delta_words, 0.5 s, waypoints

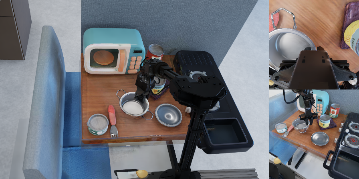R 144 685 547, 0 100 -1, 69 1 72, 11. Camera 743, 13 76 64, 99 -17 0

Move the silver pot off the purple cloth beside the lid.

R right 15 down 29 near 20 tipaway 0 close 11
